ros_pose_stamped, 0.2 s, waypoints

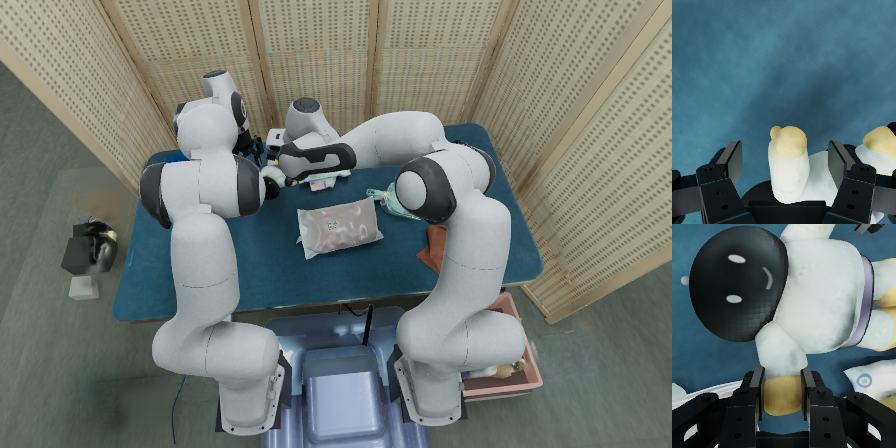R 574 137 161, 4 26 -97, 99 -15 0, 23. L 631 270 157, -22 -10 -97, 69 -71 -8, 60. Camera -171 0 1114, 51 -1 -86, -4 -100 -2
right_pose: {position: {x: 0.5743, y: 0.1366, z: 0.1614}, orientation: {x: -0.753, y: -0.646, z: -0.099, w: 0.085}}
right_gripper: {position: 0.0227}
left_pose: {position: {x: 0.6312, y: 0.2704, z: 0.1572}, orientation: {x: 0.918, y: 0.378, z: -0.121, w: 0.006}}
left_gripper: {position: 0.0601}

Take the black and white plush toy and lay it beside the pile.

right_pose: {position: {x: 0.5741, y: 0.1367, z: 0.1616}, orientation: {x: -0.752, y: -0.646, z: -0.098, w: 0.086}}
right_gripper: {position: 0.0000}
left_pose: {position: {x: 0.6298, y: 0.2666, z: 0.1458}, orientation: {x: 0.918, y: 0.377, z: -0.121, w: 0.007}}
left_gripper: {position: 0.0600}
